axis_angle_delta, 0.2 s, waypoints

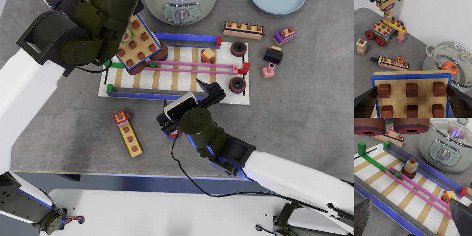R 302 -26 169, 85 35 -41, 47 -84 27, 87. L 396 135 349, 81 21 -54, 44 -83 34, 77. Camera -2 -28 795, 35 2 -94, 3 -100 -1

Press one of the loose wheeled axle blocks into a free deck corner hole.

right position: 4.3 0.8 -1.7; rotation: 0.08 0.27 0.96 13.3; gripper: 8.4
left position: 0.2 0.5 0.5; rotation: -0.42 -0.82 0.39 0.5; gripper: 3.6
